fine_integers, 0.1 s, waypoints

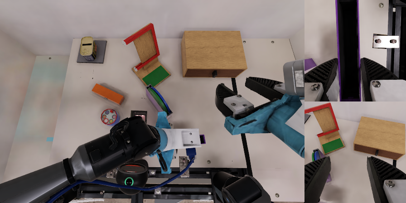R 254 -205 309, 74 20 -64, 26 -97 0, 55. L 143 -93 95, -2 -41 -91, -100 -5 5, 30. Camera 142 -26 585, 28 1 -96, 0 -100 -1
25445,-20515,30887,-27260,-3621,-12684,5525,14258,-9333,9550,20360,-19182,3827,2997

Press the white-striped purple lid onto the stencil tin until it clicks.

26516,-21969,32975,-26834,-1288,-13039,5650,19077,-10511,15588,22275,-12039,3380,1882
